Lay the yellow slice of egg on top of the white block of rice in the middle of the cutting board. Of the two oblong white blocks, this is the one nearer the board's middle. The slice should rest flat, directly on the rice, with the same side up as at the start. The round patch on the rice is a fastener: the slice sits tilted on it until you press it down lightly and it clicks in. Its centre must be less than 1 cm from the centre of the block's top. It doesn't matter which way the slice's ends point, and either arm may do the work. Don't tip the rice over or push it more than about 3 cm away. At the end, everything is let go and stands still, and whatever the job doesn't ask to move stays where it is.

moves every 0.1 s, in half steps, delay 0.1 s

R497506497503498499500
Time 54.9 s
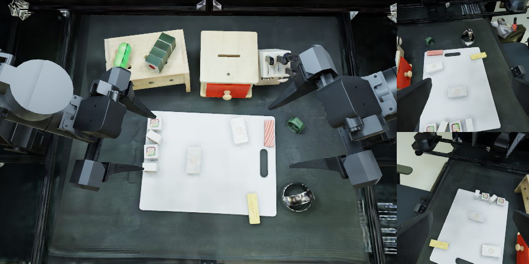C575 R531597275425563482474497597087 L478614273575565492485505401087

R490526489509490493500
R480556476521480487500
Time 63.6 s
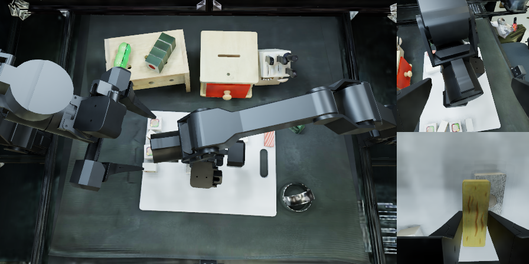C575 R503673282498600499400498506022 L478614273575565492485505401087

hold
hold
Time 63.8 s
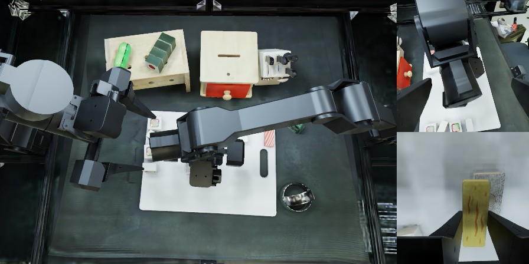C575 R503673282498600499400498505022 L478614273575565492485505401087

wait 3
R491502500
R484504497
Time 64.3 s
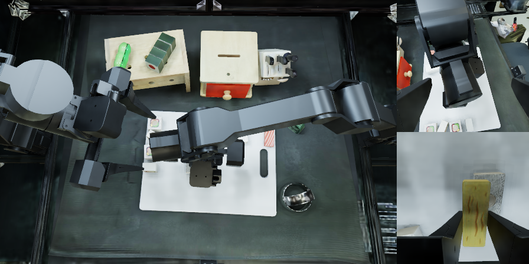C575 R502673282498600499400498505022 L478614273575565492485505401087

R479504498501500498500
R479504498
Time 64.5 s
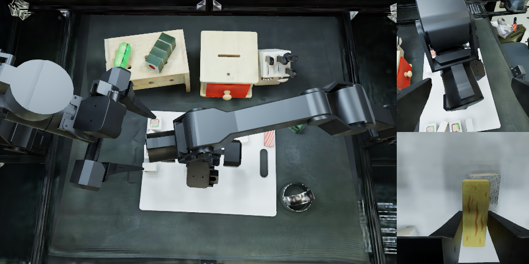C575 R500674281498600499400498505022 L478614273575565492485505401087

R485502500
R489506500
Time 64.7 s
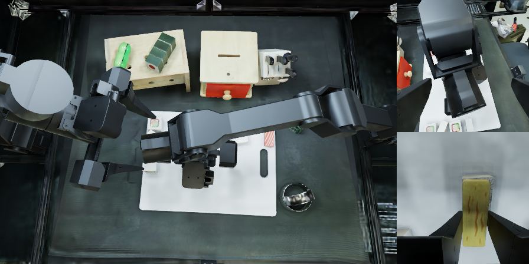C575 R499674281499600500400499505022 L478614273575565492485505401087

R490508498501500498500
R496508500
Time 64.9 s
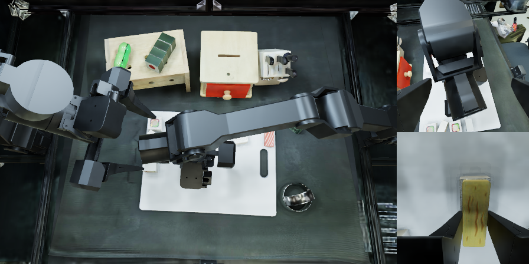C575 R497675281499600500400499505022 L478614273575565492485505401087

R497506501
R502510501
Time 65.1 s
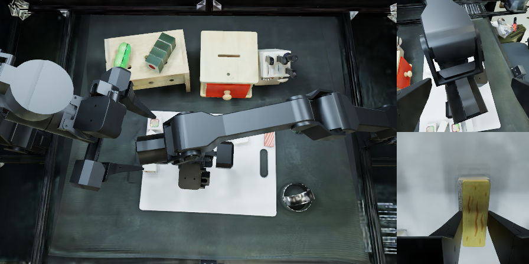C575 R498676281500600500400500505022 L478614273575565492485505401087

R497510501
R501510503
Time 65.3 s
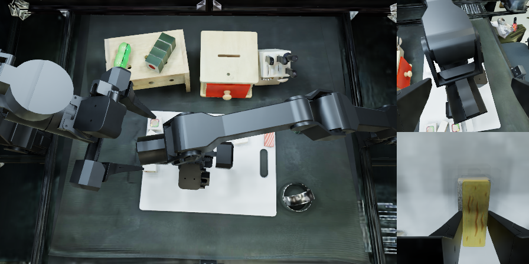C575 R497677281500600500400500505022 L478614273575565492485505401087

R502508501
R500508500
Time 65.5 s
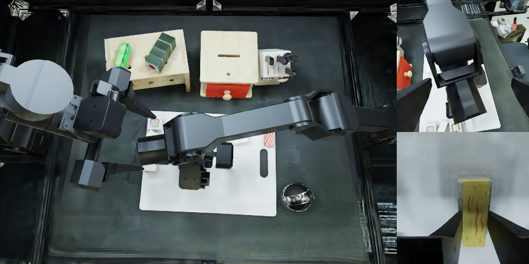C575 R498678281500600500400500505022 L478614273575565492485505401087

R500508500
R500506500
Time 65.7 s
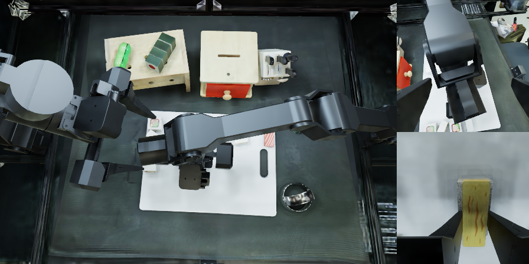C575 R498678281500600500400500505022 L478614273575565492485505401087

R500508500
R499508502
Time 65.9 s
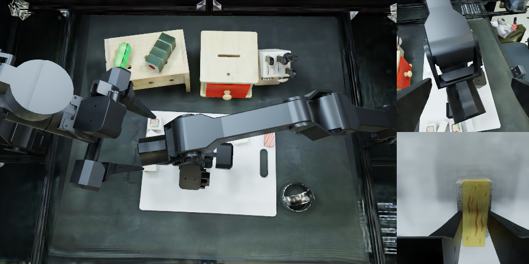C575 R498679281500600500400500505022 L478614273575565492485505401087

R502508501
R500508500
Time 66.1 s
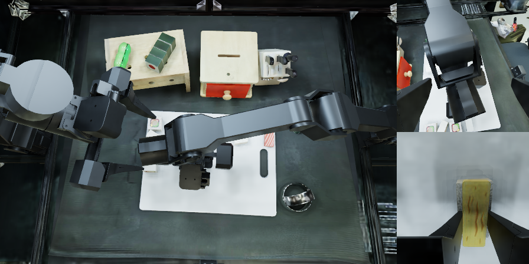C575 R498679281500600500400500505022 L478614273575565492485505401087

R500504500
R500498500
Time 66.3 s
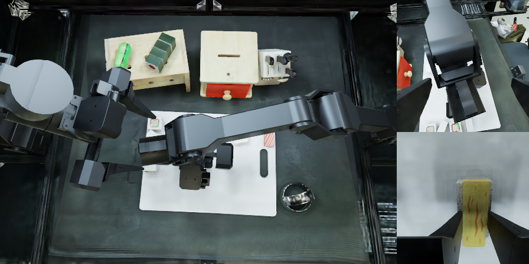C575 R498679281500600500400500505022 L478614273575565492485505401087

hold
hold
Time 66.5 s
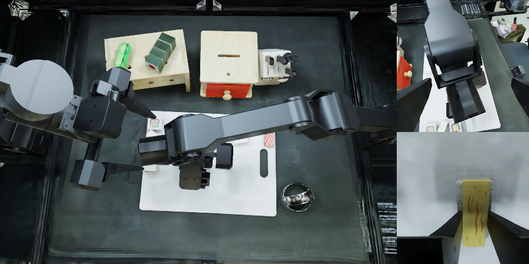C575 R498679281500600500400500505022 L478614273575565492485505401087

hold
hold
R500500500500500500519
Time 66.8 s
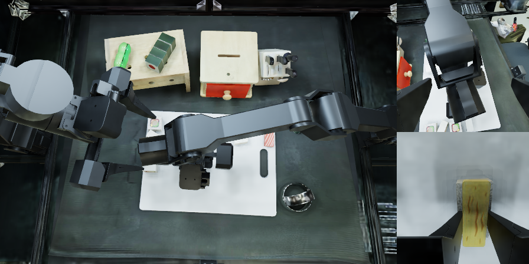C575 R498679281500600500400500505022 L478614273575565492485505401087

R500498500500500500519
R504494502500500500526
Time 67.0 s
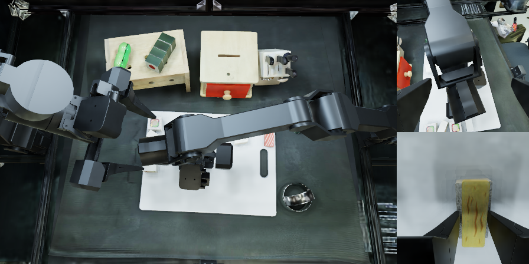C575 R497679281500600500400500505044 L478614273575565492485505401087

R506484502500500500511
R508476501500500500507
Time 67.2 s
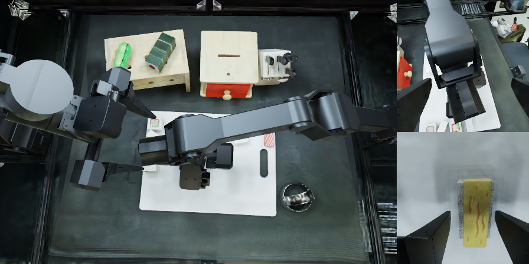C575 R498678281500600500400500505057 L478614273575565492485505401087

R508470501
R510470502
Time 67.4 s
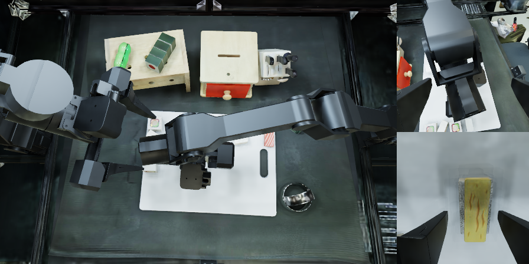C575 R499676281500600500400500505054 L478614273575565492485505401087

R510468502
R510468502
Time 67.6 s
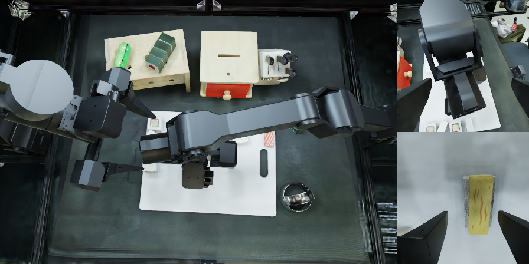C575 R500673281500600500400500505054 L478614273575565492485505401087

R508468501
R508472501
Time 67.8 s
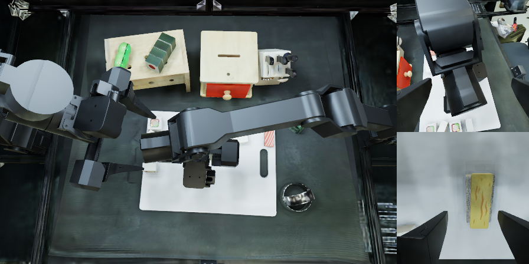C575 R501670282500600500400500505054 L478614273575565492485505401087

R504484502
R502492501
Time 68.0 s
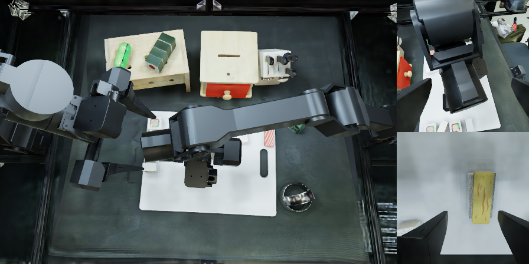C575 R501668282500600500400500505054 L478614273575565492485505401087

hold
hold
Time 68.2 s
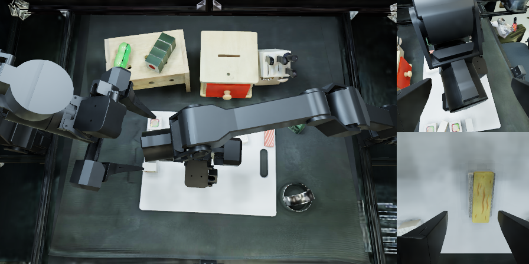C575 R501668282500600500400500505054 L478614273575565492485505401087

hold
hold
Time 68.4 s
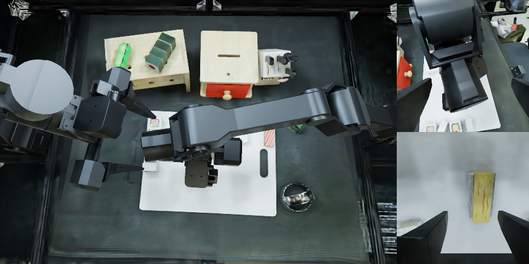C575 R501668282500600500400500505054 L478614273575565492485505401087

hold
hold
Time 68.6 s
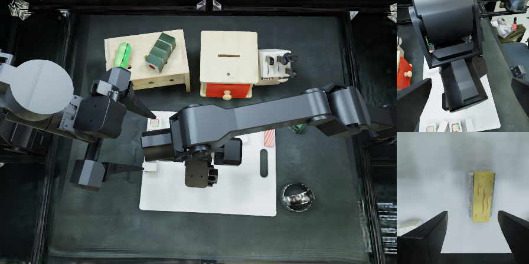C575 R501668282500600500400500505054 L478614273575565492485505401087

hold
hold
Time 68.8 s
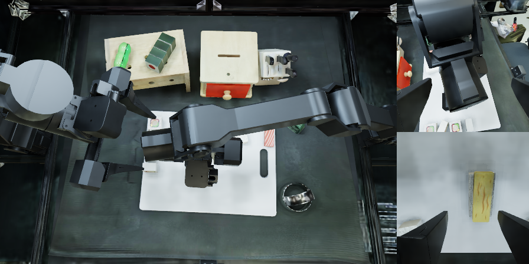C575 R501668282500600500400500505054 L478614273575565492485505401087

hold
hold
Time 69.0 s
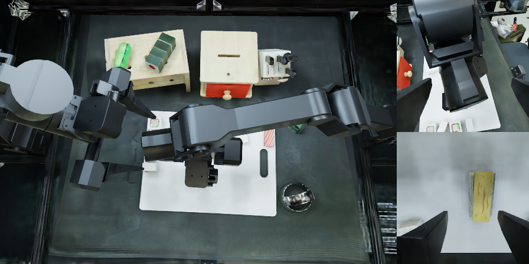C575 R501668282500600500400500505054 L478614273575565492485505401087

hold
hold
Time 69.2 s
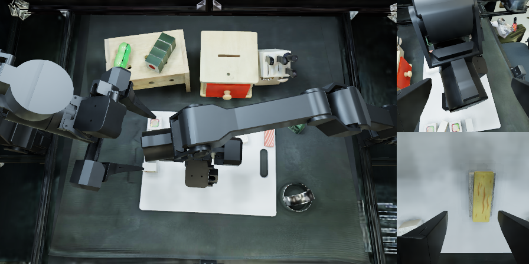C575 R501668282500600500400500505054 L478614273575565492485505401087

done
